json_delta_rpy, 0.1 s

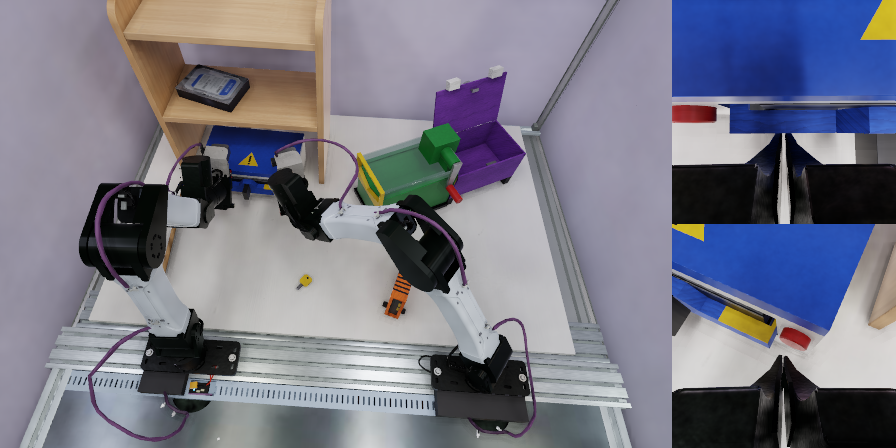R 404 145 68, 82 35 -45, 39 -92 0, 0. L 418 308 36, 82 -5 -58, -5 -100 2, 0. Camera -180 0 888, 52 2 -85, 6 -100 2

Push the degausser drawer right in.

{"left": {"position": {"x": -8.6, "y": 0.7, "z": 0.4}}}
